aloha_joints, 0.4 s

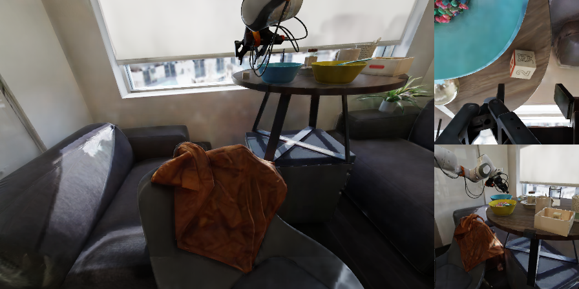R joints 21 43 -31 -69 8 141 24, 873 -23 75, 53 -21 -82, 40 92 2, 56. Camera 191 530 144, 77 -42 -49, -50 -86 -5
[0.373, 0.754, -0.534, -1.202, 0.147, 2.463, 0.415, 0.66]

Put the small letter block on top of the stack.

[0.367, 0.823, -0.550, -1.114, 0.141, 2.428, 0.462, 0.66]
